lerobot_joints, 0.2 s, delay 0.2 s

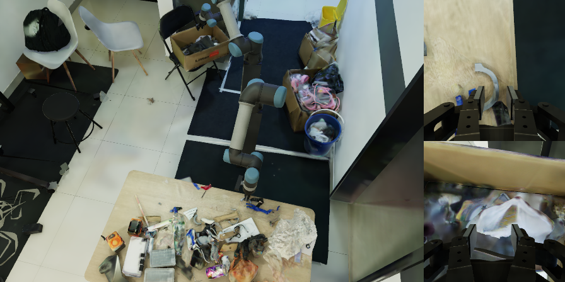R joints -239 -39 101 -172 -86 -12, 488 -761 -60, 24 -25 -94, -72 -69 0, 40. L joints -103 -46 83 -127 -90 92, 24 968 41, 0 0 -100, -25 -97 0, 26. Camera 169 1807 1887, 5 -55 -83, -100 -8 0
{"right_j1.pos": -238.9, "right_j2.pos": -38.9, "right_j3.pos": 101.4, "right_j4.pos": -172.2, "right_j5.pos": -85.6, "right_j6.pos": -11.7, "right_grip.pos": 47, "left_j1.pos": -102.5, "left_j2.pos": -46.2, "left_j3.pos": 83.4, "left_j4.pos": -127.1, "left_j5.pos": -90.2, "left_j6.pos": 91.9, "left_grip.pos": 31}

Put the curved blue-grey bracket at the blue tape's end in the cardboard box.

{"right_j1.pos": -238.9, "right_j2.pos": -38.9, "right_j3.pos": 101.4, "right_j4.pos": -172.2, "right_j5.pos": -85.6, "right_j6.pos": -11.7, "right_grip.pos": 47, "left_j1.pos": -102.6, "left_j2.pos": -44.9, "left_j3.pos": 83.9, "left_j4.pos": -128.8, "left_j5.pos": -90.2, "left_j6.pos": 91.7, "left_grip.pos": 31}
